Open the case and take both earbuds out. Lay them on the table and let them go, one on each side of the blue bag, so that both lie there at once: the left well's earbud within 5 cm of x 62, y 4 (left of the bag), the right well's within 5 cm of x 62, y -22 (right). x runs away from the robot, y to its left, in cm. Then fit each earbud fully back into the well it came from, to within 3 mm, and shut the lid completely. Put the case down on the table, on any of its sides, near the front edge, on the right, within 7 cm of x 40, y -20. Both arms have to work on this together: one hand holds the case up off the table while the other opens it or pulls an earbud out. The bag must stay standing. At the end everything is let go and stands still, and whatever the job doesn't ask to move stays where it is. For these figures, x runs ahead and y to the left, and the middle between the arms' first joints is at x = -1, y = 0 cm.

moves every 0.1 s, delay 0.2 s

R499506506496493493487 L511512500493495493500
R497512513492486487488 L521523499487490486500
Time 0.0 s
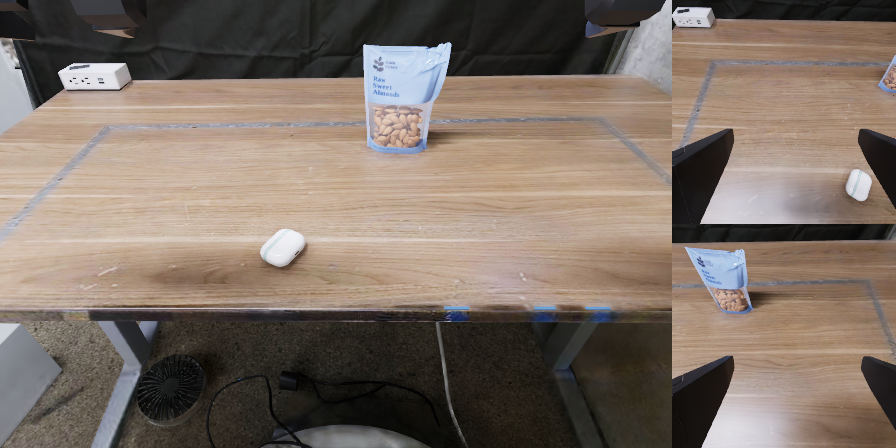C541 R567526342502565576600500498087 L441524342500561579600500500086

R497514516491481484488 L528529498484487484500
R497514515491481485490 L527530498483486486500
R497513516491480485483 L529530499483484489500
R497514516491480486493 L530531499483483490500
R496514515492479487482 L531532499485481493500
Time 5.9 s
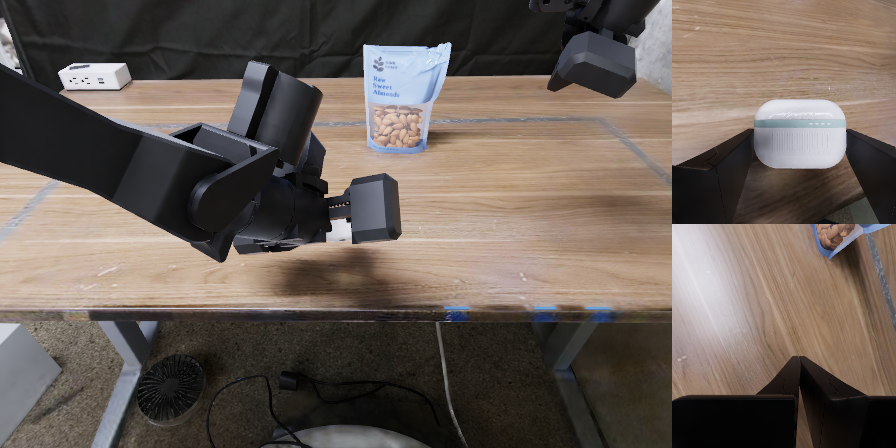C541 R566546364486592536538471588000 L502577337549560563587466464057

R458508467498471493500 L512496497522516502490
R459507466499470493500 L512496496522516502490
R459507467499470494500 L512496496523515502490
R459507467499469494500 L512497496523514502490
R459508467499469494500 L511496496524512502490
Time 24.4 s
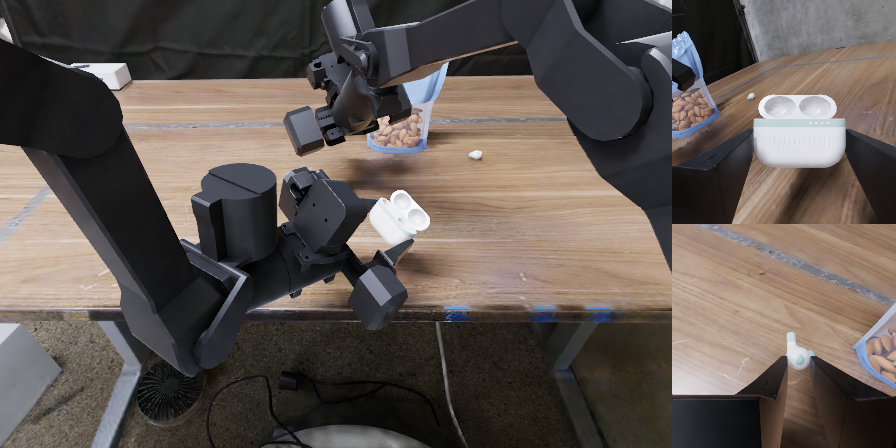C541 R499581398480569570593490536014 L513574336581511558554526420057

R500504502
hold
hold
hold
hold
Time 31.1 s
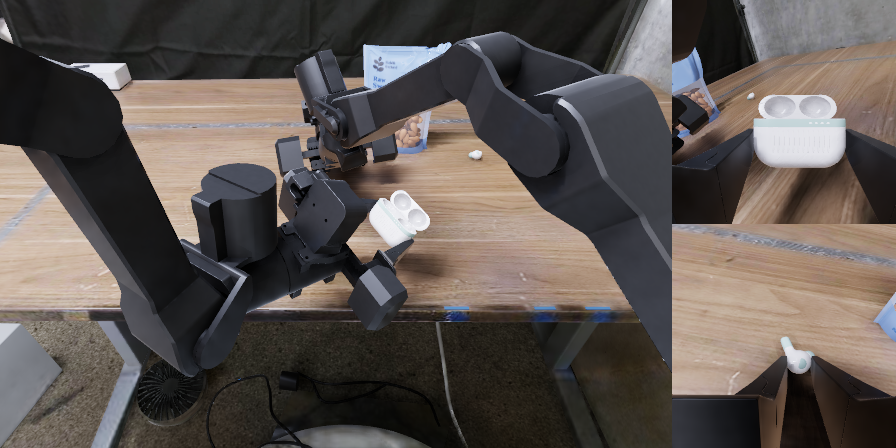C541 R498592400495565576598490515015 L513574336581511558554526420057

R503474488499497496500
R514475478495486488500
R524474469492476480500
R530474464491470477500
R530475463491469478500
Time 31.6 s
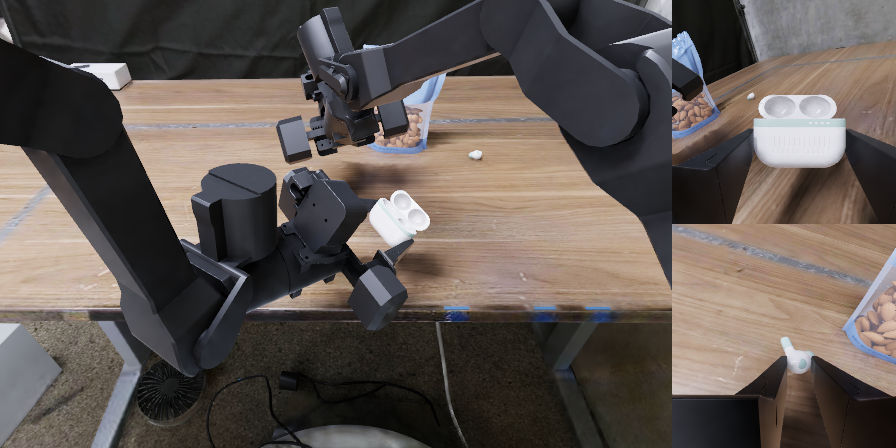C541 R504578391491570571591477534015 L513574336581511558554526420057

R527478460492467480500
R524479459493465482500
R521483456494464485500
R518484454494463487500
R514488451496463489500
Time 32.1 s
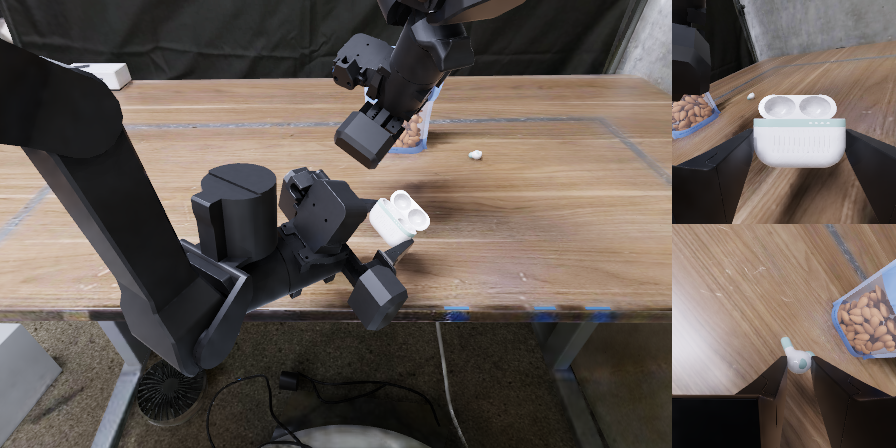C541 R518565371480583551547462580015 L513574336581511558554526420057

R511490449497462491500
R509493447499461494500
R508493445499461497500
R502501458500471499500
R496507472500482500500
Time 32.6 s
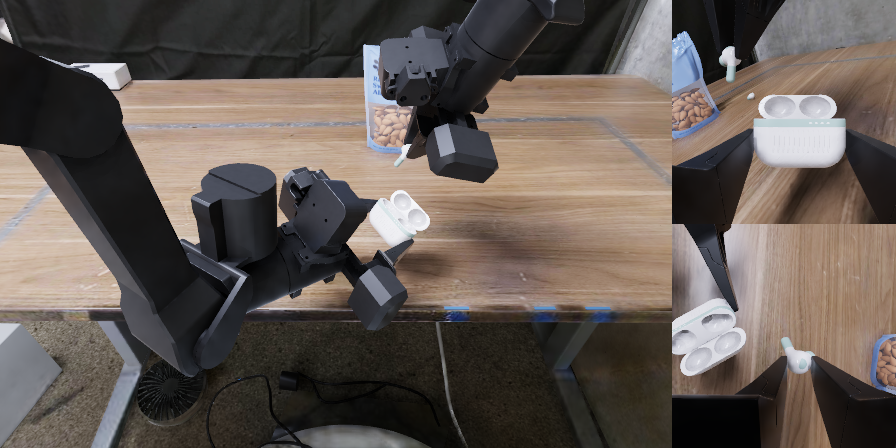C541 R524559347464589528483464592015 L513574336581511558554526420057

R491513487500493500500
R490513494501497500500
R493509498
R498503500
hold
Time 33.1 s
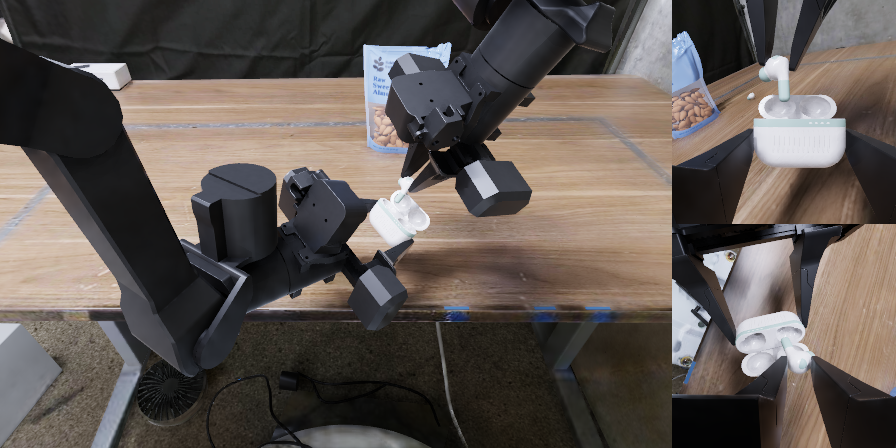C541 R521563339459589521467464587015 L513574336581511558554526420057

hold
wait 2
R497503500500500501500
R495508499499501502500
R495509498
R495509498
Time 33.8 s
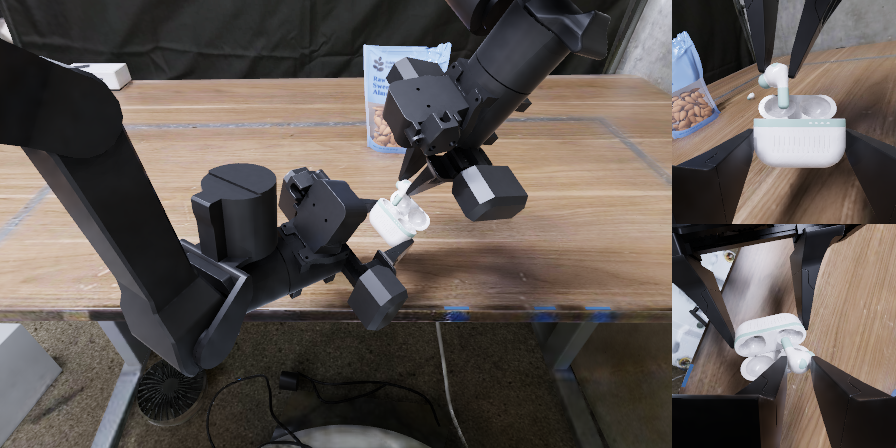C541 R520564339459588522468464588015 L513574336581511558554526420057

R496507499
R496506499
R497505499
R497505499
R497505499
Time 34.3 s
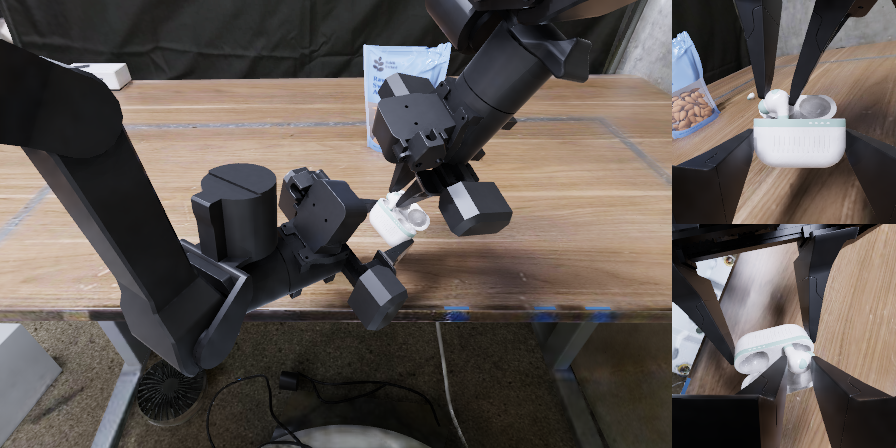C541 R518568339458588522469464588015 L513574336581511558554526420057

R498505499
R499503499
hold
hold
hold
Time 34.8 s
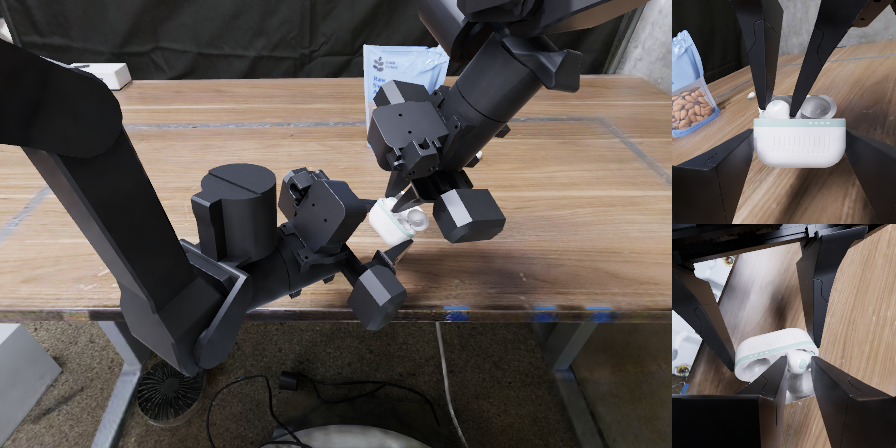C541 R517569338458588522469464588015 L513574336580512558554526420057

hold
hold
R499501500500500500508
R500501500499500500508
R500500500499500500505
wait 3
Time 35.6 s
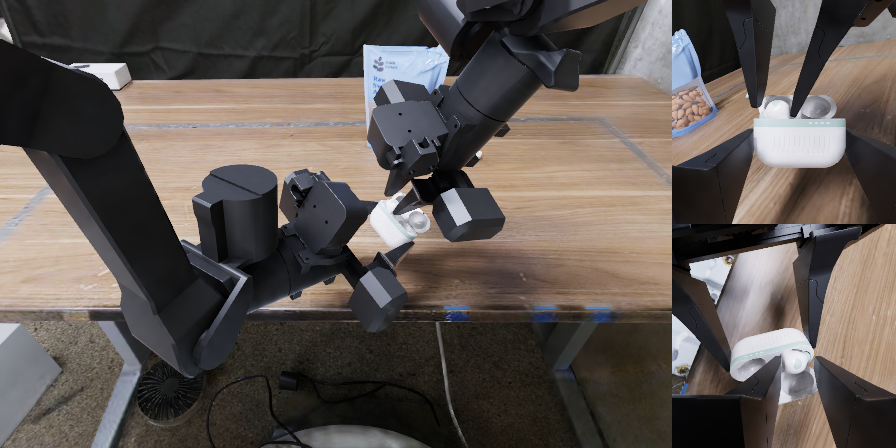C541 R518569339458588522469464588021 L514574336581512558554526420057

R503496500
R506491501
R513482504
R519474508501502500500
R526481523500516503500
R530492537498529506500
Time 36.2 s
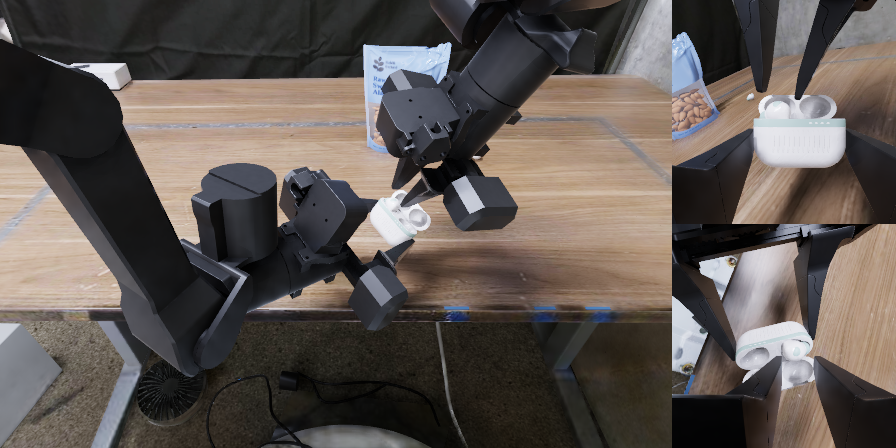C541 R522563339458589521470465589021 L514574336581511558554526420057

R532501546497537509505
R532504549497539510505
R532507549498539511506
R534508549498539512500
R534510547499539514500
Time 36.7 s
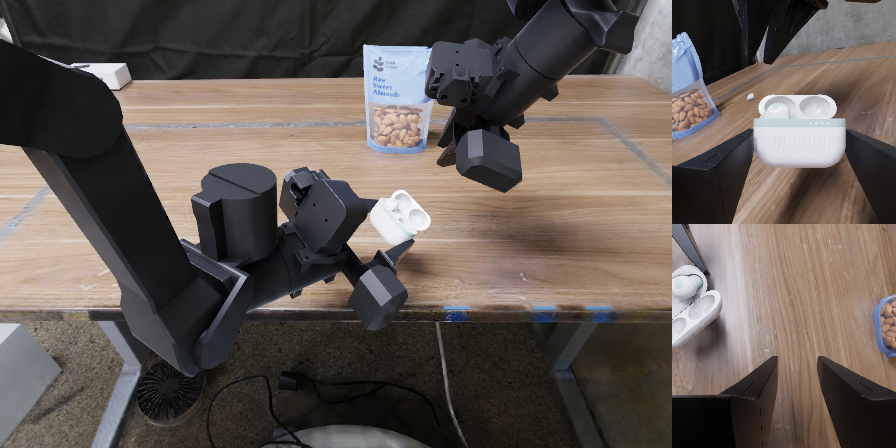C541 R537564359465584540529469590027 L514574336581511558554526420057

R534511546500538516500
R535513545501537517500
R535515543501537519500
R536517542502536520500
R537518542503535521500
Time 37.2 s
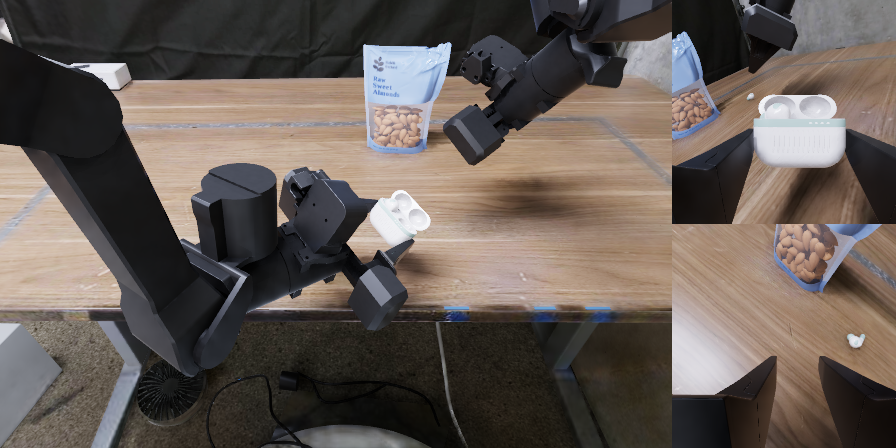C541 R552572380477577560585486551028 L514574336581511558554526420057

R527519535503526516500
R518521526502518512500
R507521517502508505500
R502521511501503501500
R501511506
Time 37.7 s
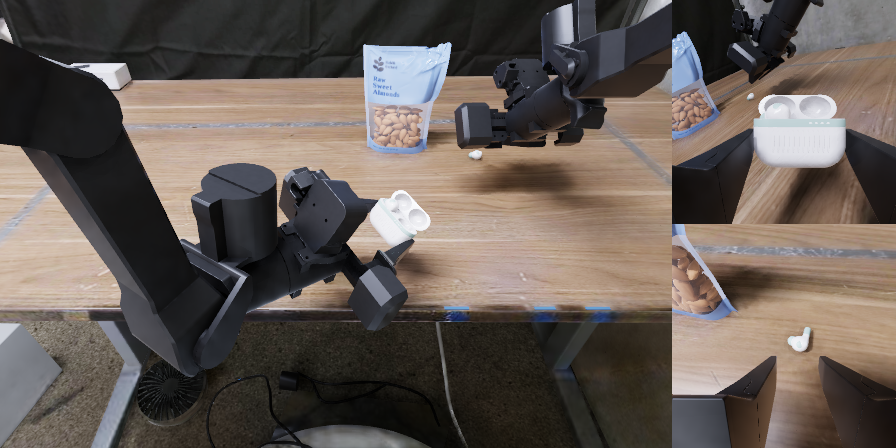C541 R563583395486570570599508512028 L514574336581511558554526420057

R501502503
R502498502
R501497502
R502497501
hold
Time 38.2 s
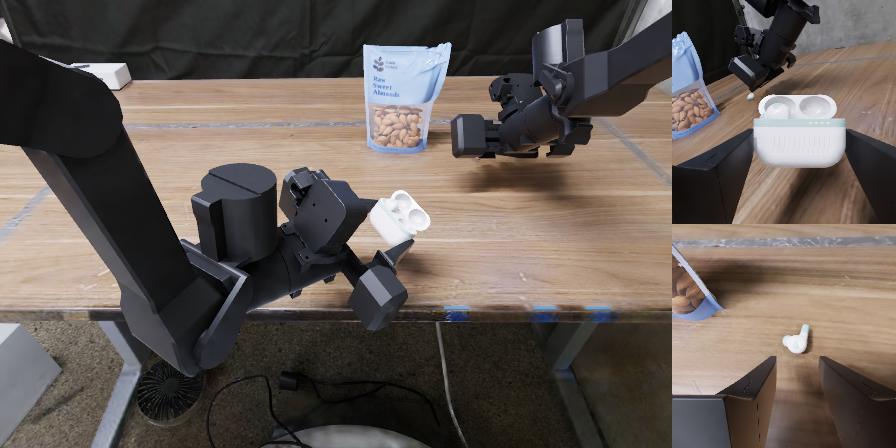C541 R563587396487570570599507512028 L514574336581511558554526420057

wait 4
R499504504502499500500
R499508508503498500500
R498510509503498500496
R498509508503498500500
R499506507
R499505506
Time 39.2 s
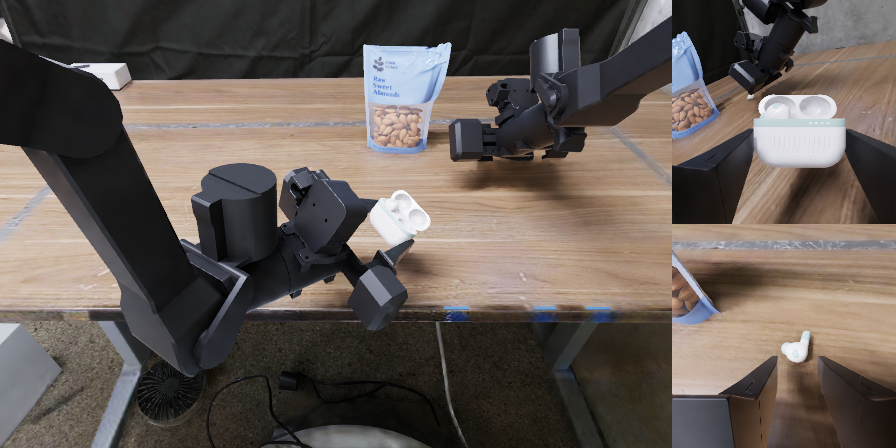C541 R562590399485567573599506514021 L514574336581511558554526420057

R499505505
R498505505
R499502503500500500488
R500501501500500500488
hold
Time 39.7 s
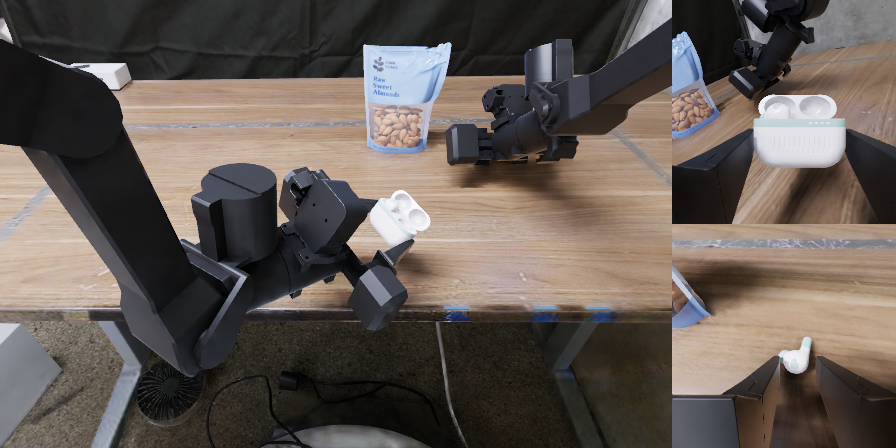C541 R562592402485566573599506515016 L514574336581511558554526420057

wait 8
R501490496
R501479493
R501474489499498498500
R498473486499495496500
R490476476496484487500
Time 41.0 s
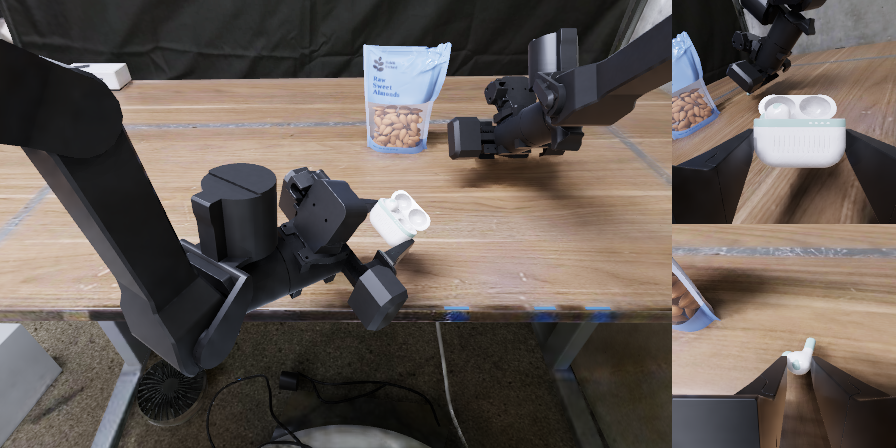C541 R562586400485567573599505515015 L514574336581511558554526420057

R482480466493475479500
R477481462492469476500
R476482463493468477500
R478483464494467479500
R478484463494466480500
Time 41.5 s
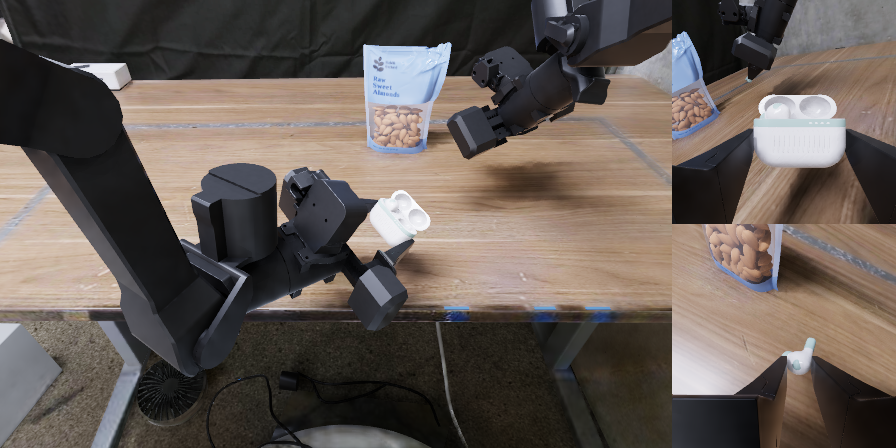C541 R555575384480580557581481555015 L514574336581511558554526420057

R478485462494465482500
R479486462494464484500
R480488460494463486500
R479488461495463487500
R480490459495462489500
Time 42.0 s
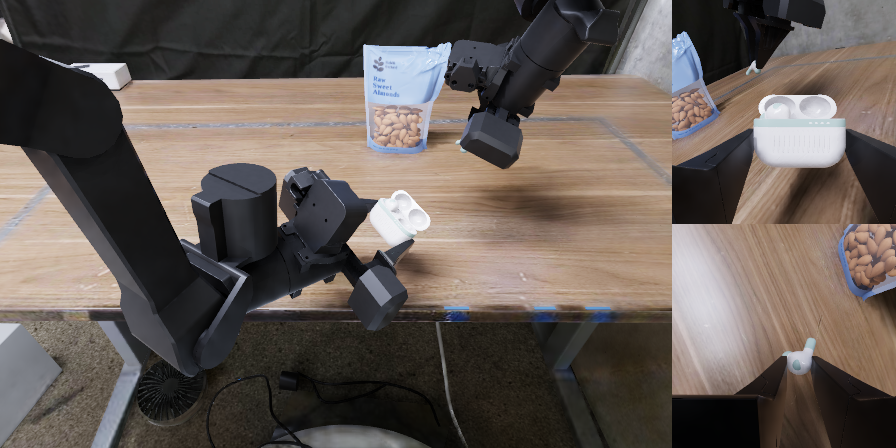C541 R545567366476591533526473593015 L514574336581511558554526420057

R480490459495462490500
R481491459495462492500
R480492459495461493500
R480493459495460495500
R480493459495460496500
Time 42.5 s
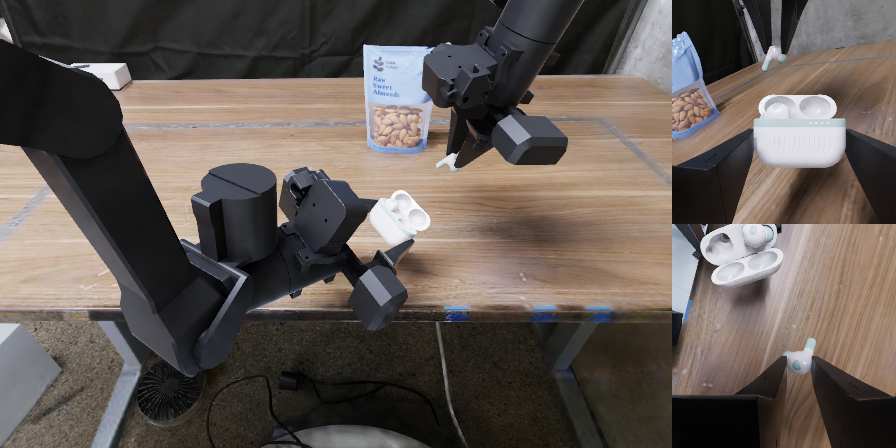C541 R535562347476597507459483590015 L514574336581511558554526420057

R483500471497472498500
R486506482498483499500
R488512491499494500500
R489514495
R493509498
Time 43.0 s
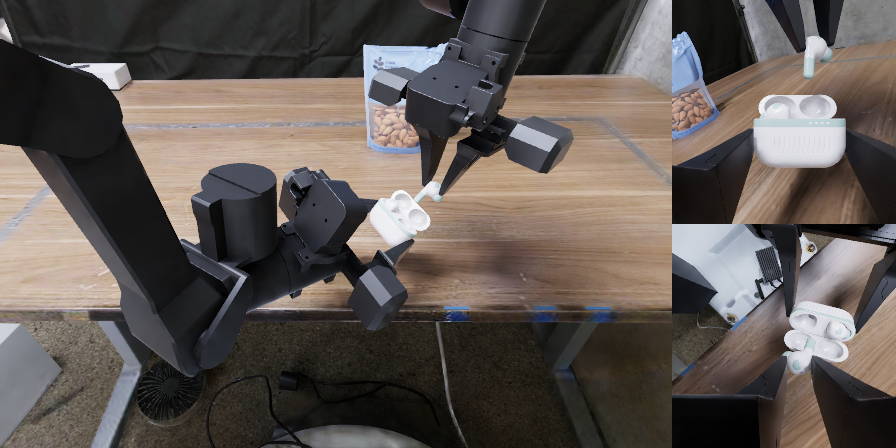C541 R527562335480598491424490564015 L514574336581511558554526420057

R498503499
R500500500
hold
hold
hold
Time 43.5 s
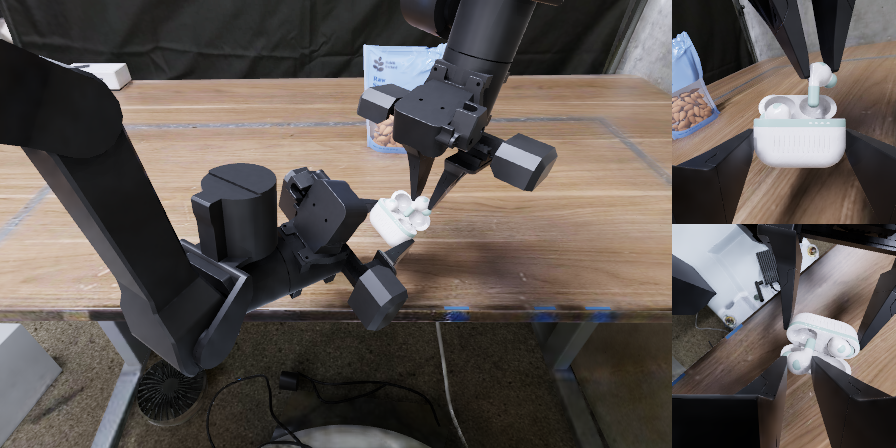C541 R525565334479597492424490565015 L514574336581511558554526420057

R497503499499500498500
R494506498498500497500
R493507498
R495507498
R495506498
R495507498
R496505499
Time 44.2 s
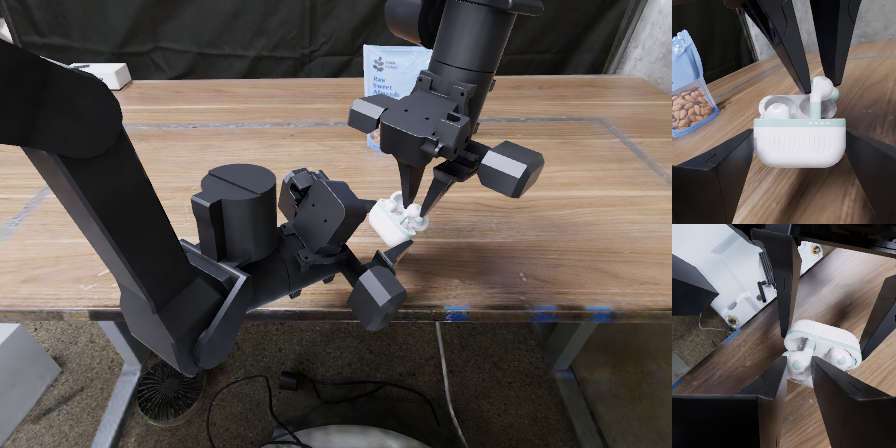C541 R523568334482598490424493565015 L513574336580512558554526420057

R496504499
R497504499
R497505499
R498503499
R499501499
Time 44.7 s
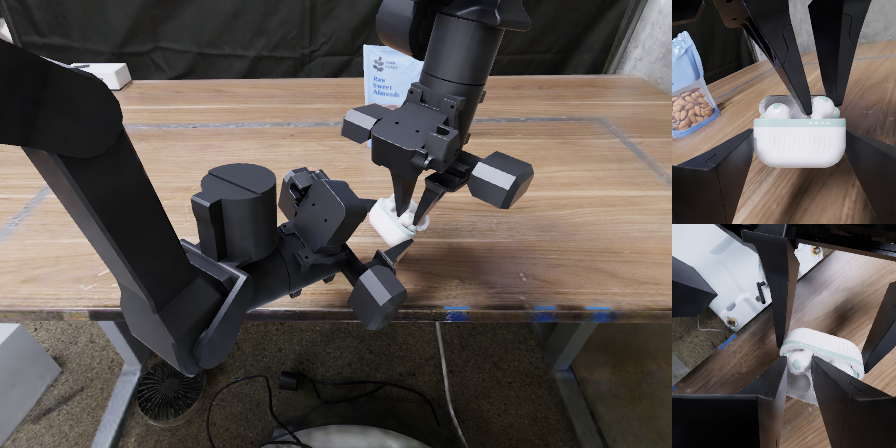C541 R521570333482598490424492565015 L513574336580512558554526420057

R498500499
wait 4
R500500500500499500507
R500500500500499500507
R499500499500500500505
hold
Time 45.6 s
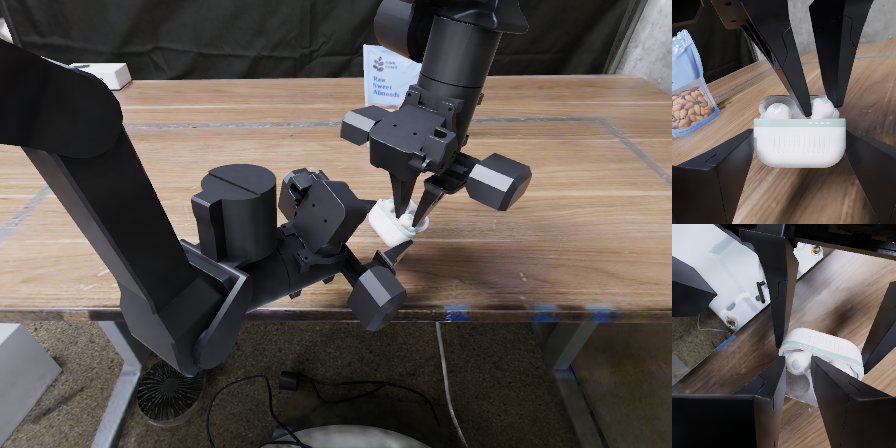C541 R521570333483598490424493565021 L513574336580512558554526420057

hold
hold
R502497501
R505494501
R507491502
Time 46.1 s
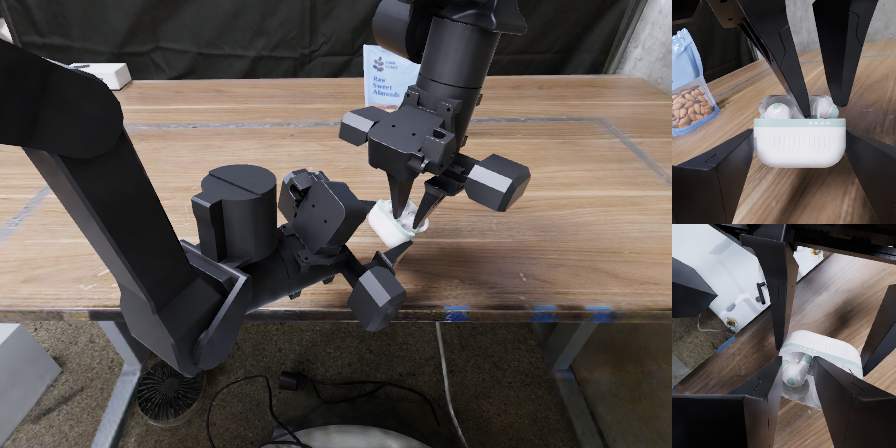C541 R521570333482598490424493565021 L513574336580512558554526420057

R508490502
R506492502
R503497501
hold
hold
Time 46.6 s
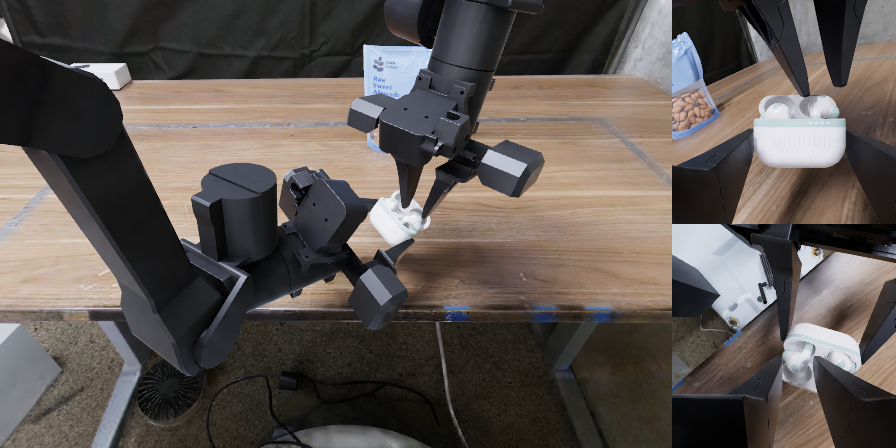C541 R523567333482598490424493565021 L514574336581511558554526420057

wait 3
R502501502500507501500
R503502503500515502500
R503504502499515502505
R502505502499512502505
R500505501500505501500
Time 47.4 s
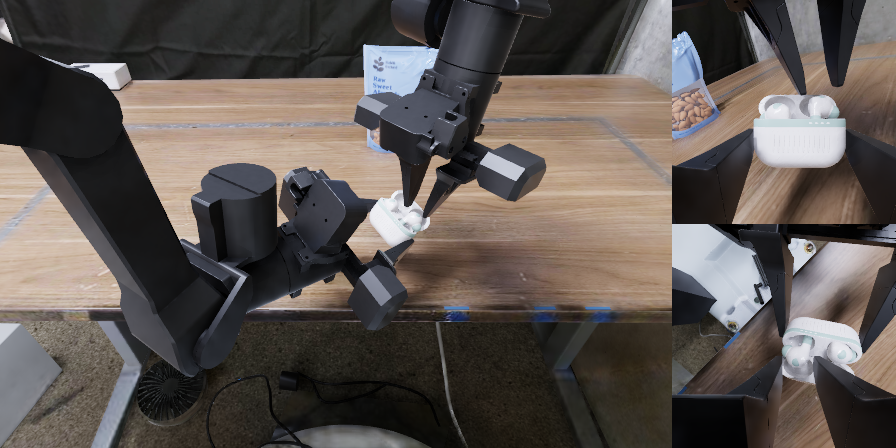C541 R524567334479598493435492576023 L514574336581511558554526420057

R499505500
R499505499
R499506499
R500503500
hold
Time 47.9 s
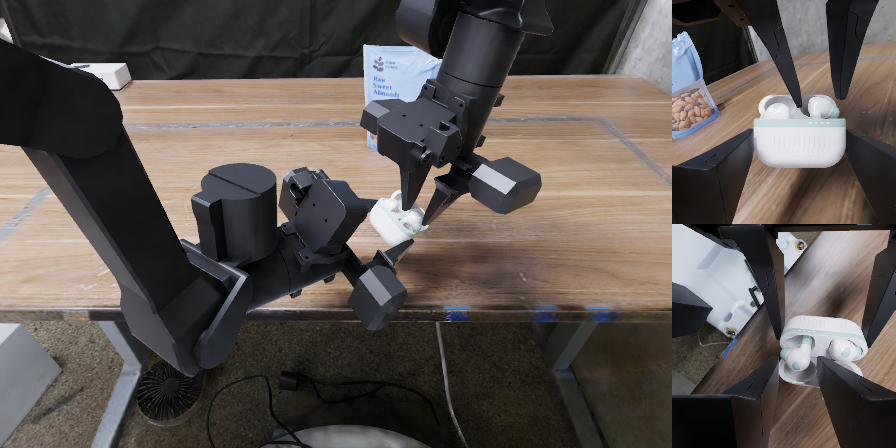C541 R523570334478597494438491578026 L514574336581511558554526420057

R500500500500501500487
R500500500500501500487
hold
hold
hold
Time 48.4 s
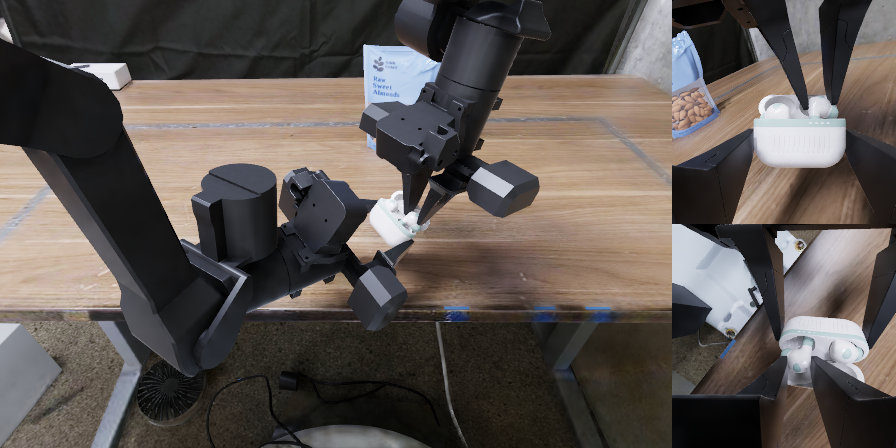C541 R523570334478597494438491578014 L513574336581512558554526420057

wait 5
R499499500
R498498499
R497497499
R496496498
R495498498
R495499498
R496501499
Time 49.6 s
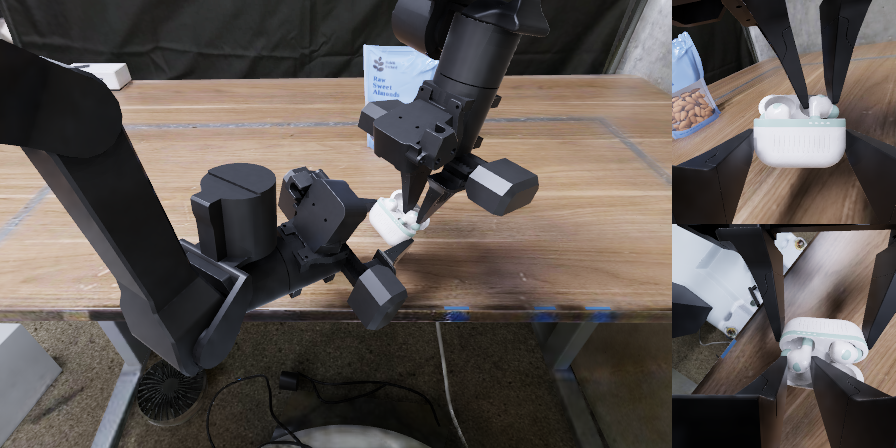C541 R523569334479598494439491578015 L513574336581511558554526420057

R496503499
R497504499
R496503499
R498502500
R498501500
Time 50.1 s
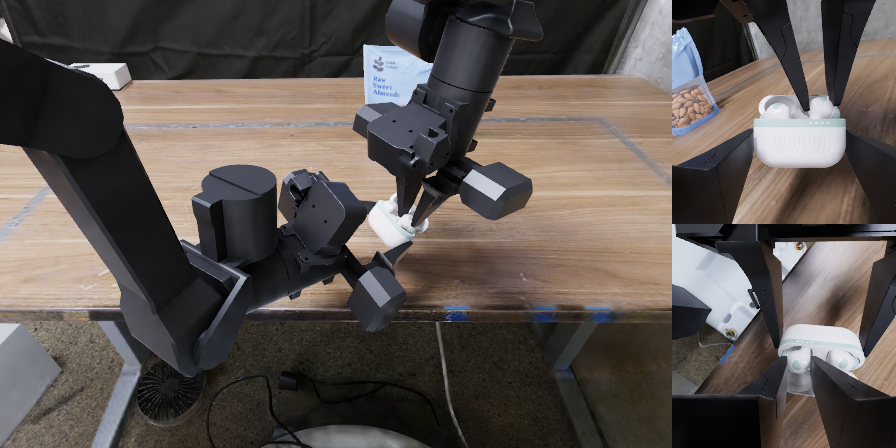C541 R521570333478597494439491578015 L513575336580513558554526420057

hold
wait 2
R499500500500499500509
R500500500500499500509
R500501500500500500506
hold
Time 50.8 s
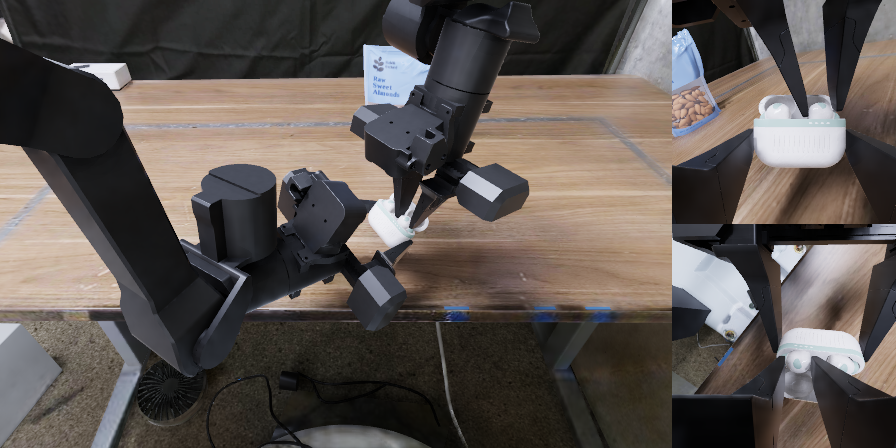C541 R521570333478597494438491578023 L513574337580512559555526420057

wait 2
R502496500
R504493501
R506490502
R507490501 L498502501
R505494501 L498502501
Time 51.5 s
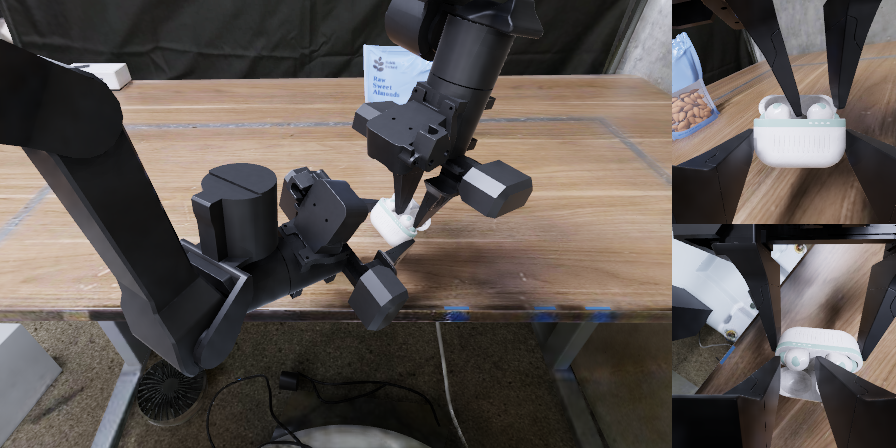C541 R522569333478597494438491578023 L514573336581511558554526420057

R502497501 L499501501
hold
hold
hold
hold
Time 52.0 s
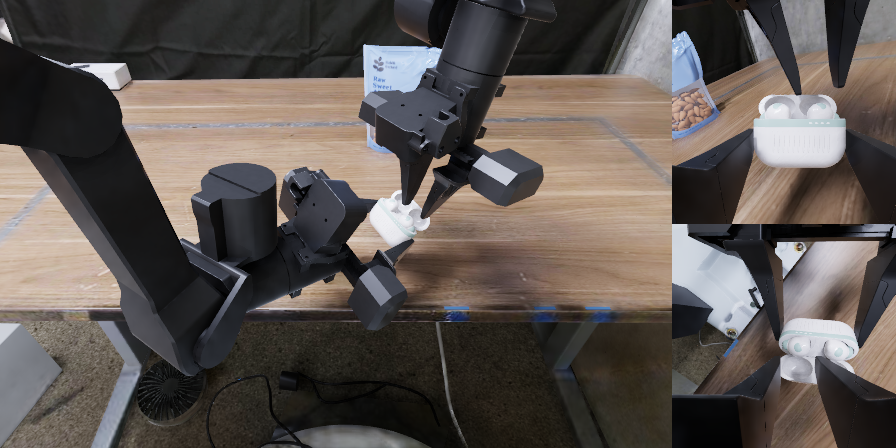C541 R523567334478597494439491578023 L514574336581511558554526420057

R505498506504503501489
R510496513508505502489
R513500518510507502487
R512506520510507502491
R507513514506504501500
R502516508
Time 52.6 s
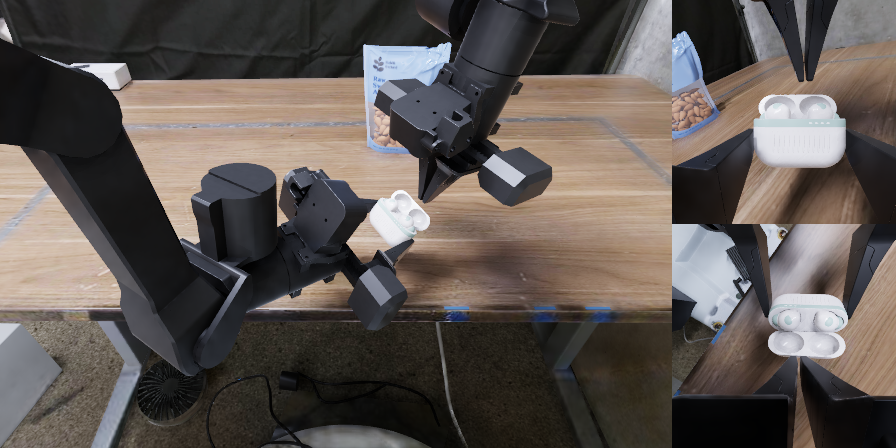C541 R527567340475597507445480581000 L514574336581511558554526420057

R496511501
R493505497
R493499495
R496495495
R496494495
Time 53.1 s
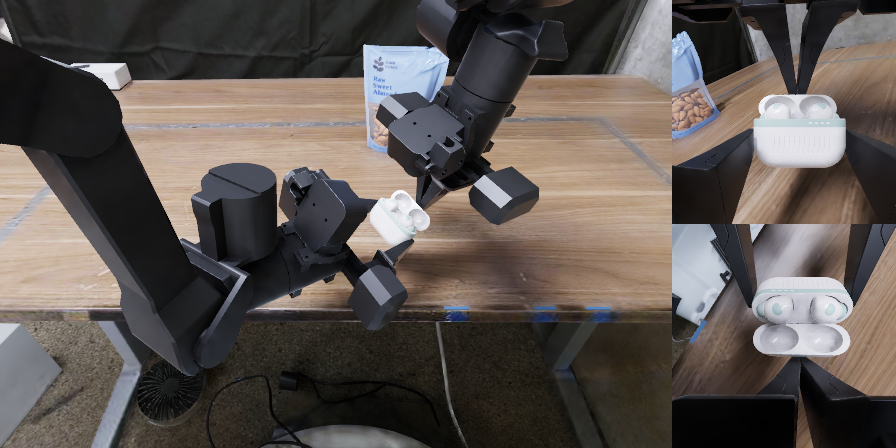C541 R526572341476597510446478581000 L513574336581511558554526420057

R495493495
R494494494
R495495495
R495497495
R494498494
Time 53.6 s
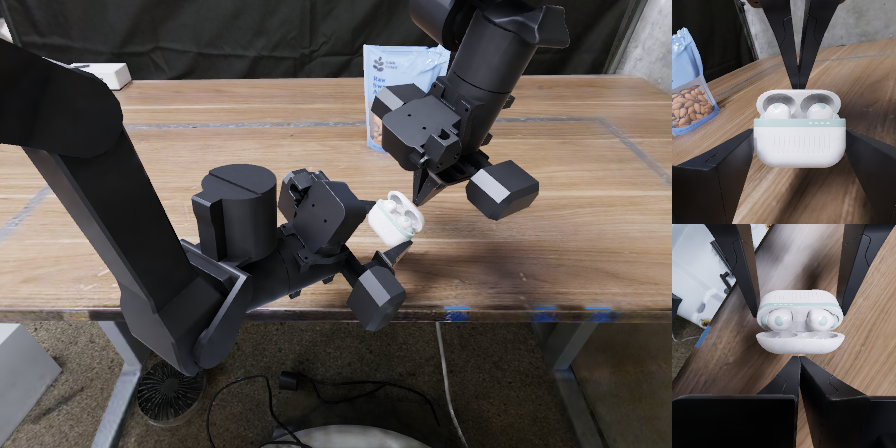C541 R524568339476597510446478581000 L513574336580512558554526420057

R493498494
R494499495
R495500496
R496501496
R497500498
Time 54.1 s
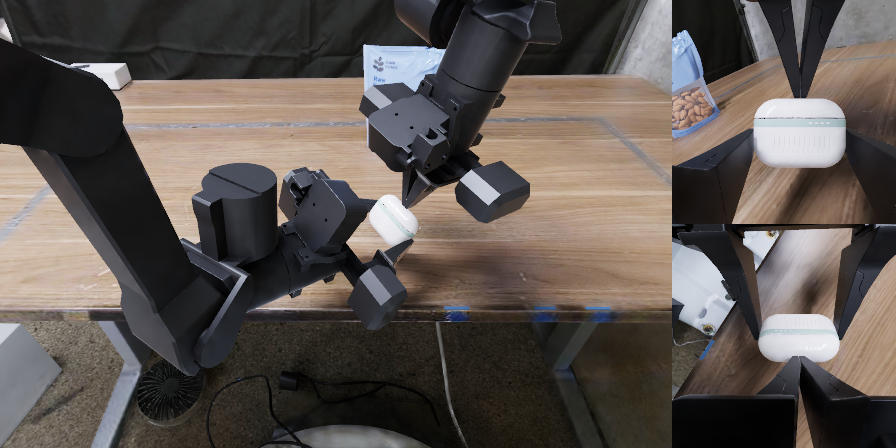C541 R521567337476596510446478581000 L513574336580511558554526420057

R498501498 L499502499
hold
hold
hold
hold
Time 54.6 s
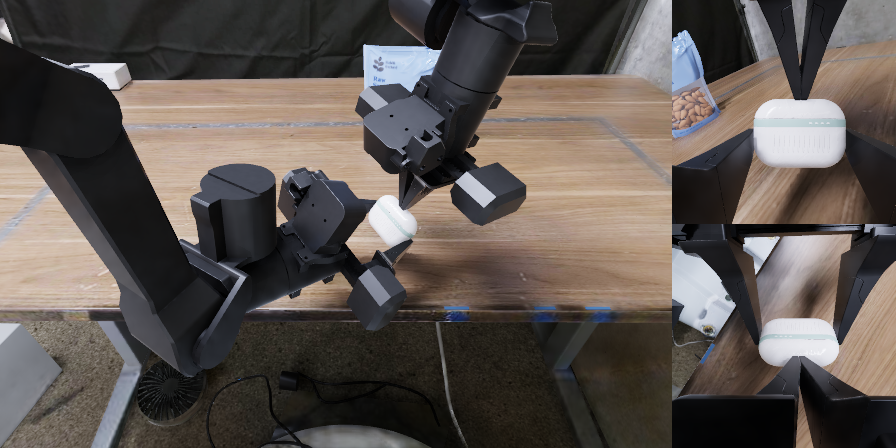C541 R521568336476596510446478581000 L513574336580512558554526420057

R516495508500501500500
R531488515501502500500
R544481516503513502514
R547476511505523503507
R549475506505530503509
R551475506506532503500
R552475505506533504511
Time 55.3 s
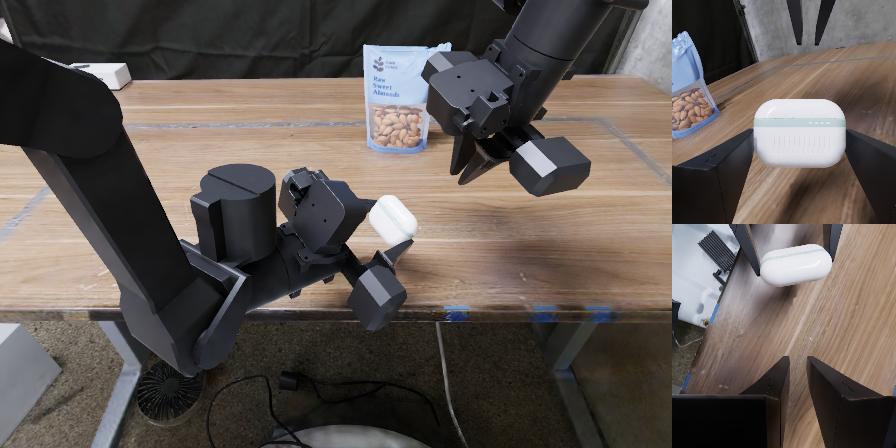C541 R541559341477595521470473591004 L513574336581511558554526420057

R551475505507533505500
R551475505507533505508 L512502506490499504490
R551474505507533505505 L523503512481498508490
R551474505508533505509 L529504513477498511490
R552474505509533506505 L527506513477497513490
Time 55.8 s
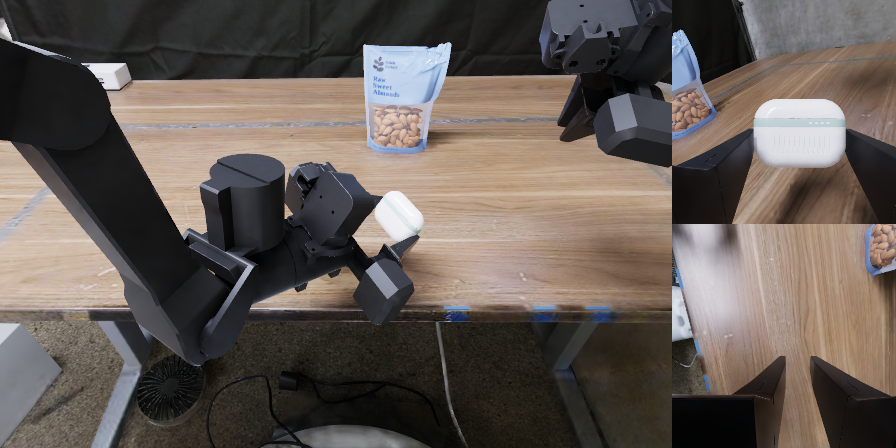C541 R566547342489590542526462589020 L518575338579524557553519418057

R552474505509532506508 L528504514478496514490
R552474504509531506505 L528505513479495515490
R531483503506519503500 L527504514480495515490
R510494501503506501500 L528504513481495516490
L528504513482494518490
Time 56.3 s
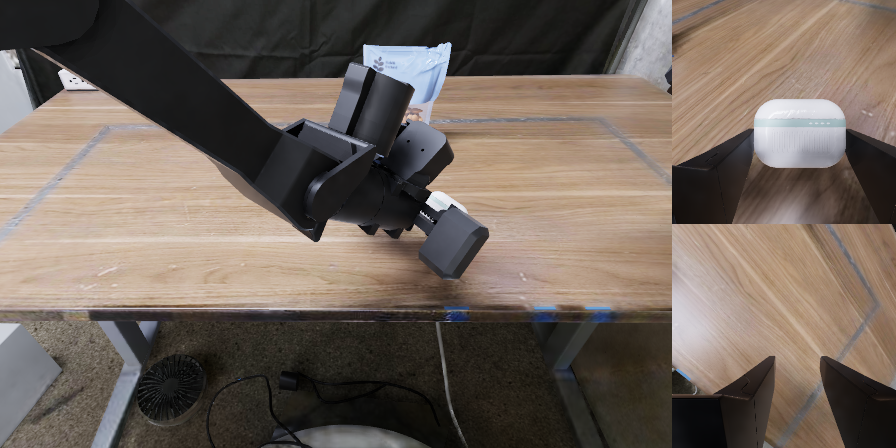C541 R589536344508583555569456557030 L532577344564561546557502418057

L528504513483494519490
L527507513484494520490
L526507513486495518490
L515505508491497512490
L507512504495498506490
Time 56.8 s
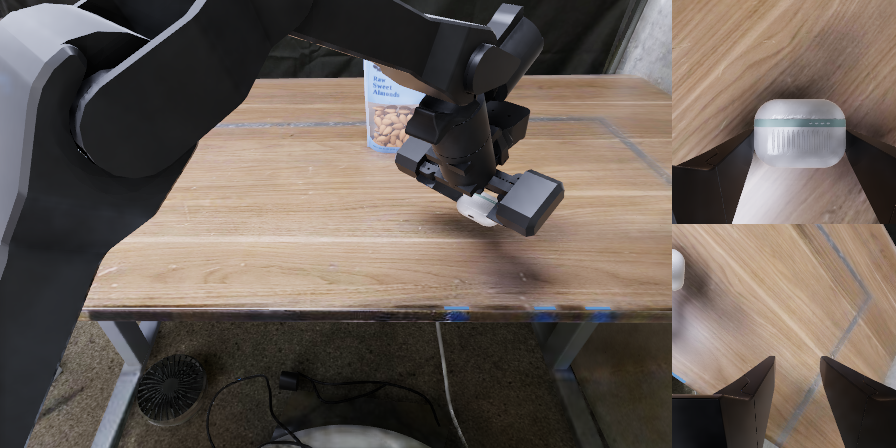C541 R589536344507583556568455558030 L546580350536589529564499424057

L505522503497499504490
L503521502
L501515501
L501508501
L500507500
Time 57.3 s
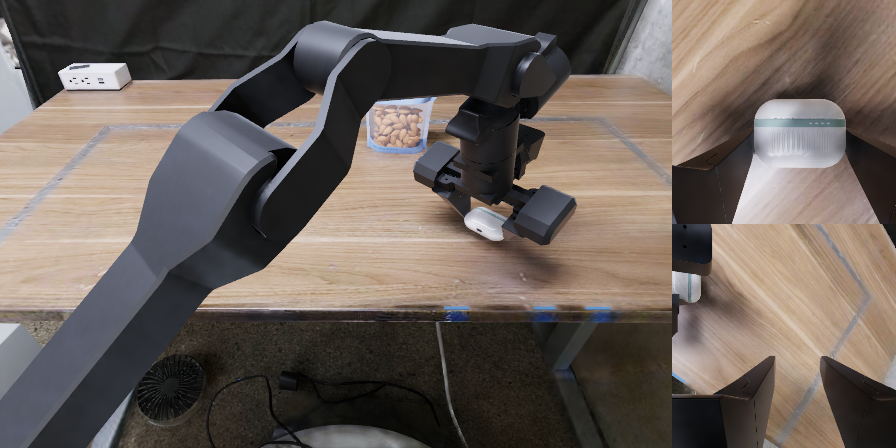C541 R589536344507583556568455558030 L548588351529593524565499424057

L500504500500499500522
L499502500500499500522
L499499501501500500521
hold
hold
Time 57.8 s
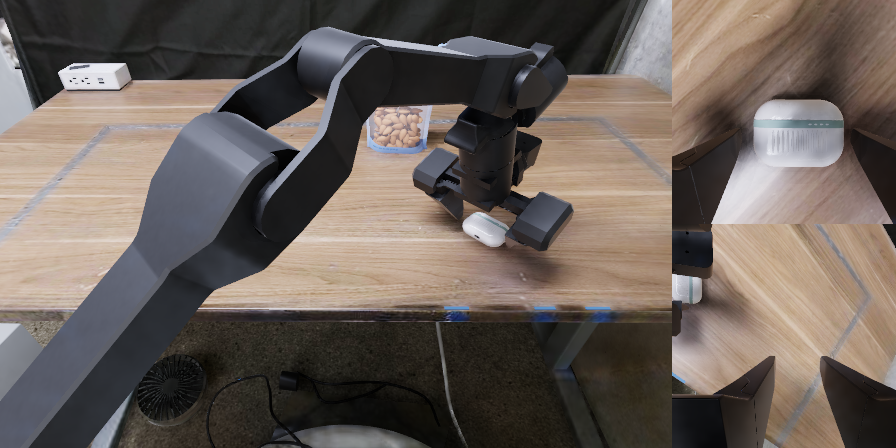C541 R589536344507583556568455558030 L548590351529593525566499425079

hold
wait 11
L497490497
L494481494
L490470491
L489464490
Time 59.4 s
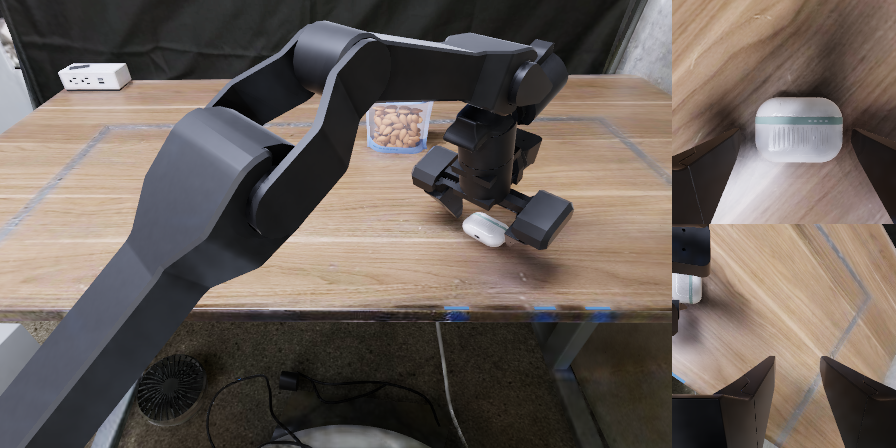C541 R589536344507583556568455558030 L547586350529592525566500425077

L487462489
L487460489
L492476493
L498492497
hold
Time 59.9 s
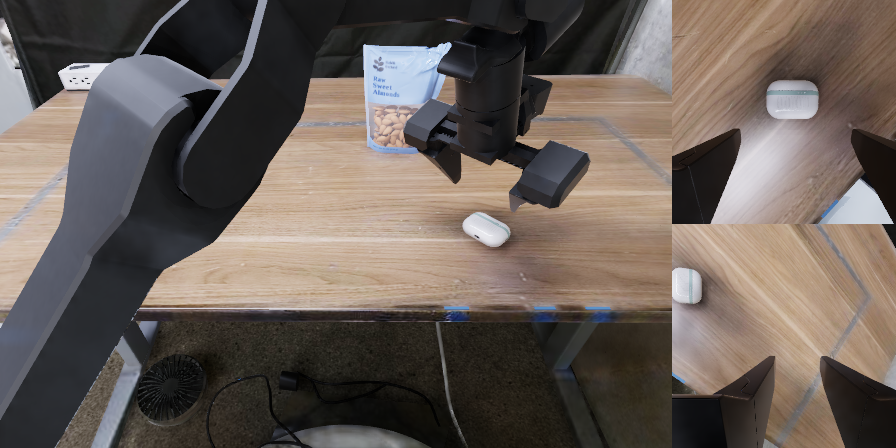C541 R589536344507583556568455558030 L542568345529592525566500425077

L500502500
hold
hold
hold
hold
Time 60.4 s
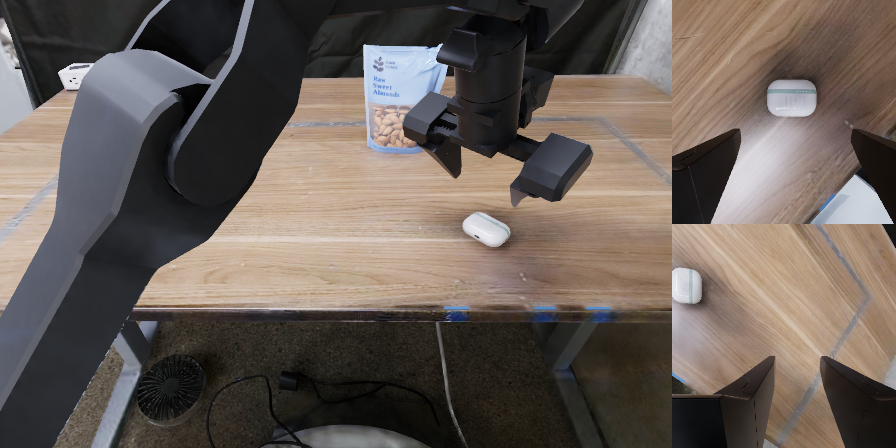C541 R589536344507583556568455558030 L542568345529592525566500425077

hold
hold
hold
hold
hold
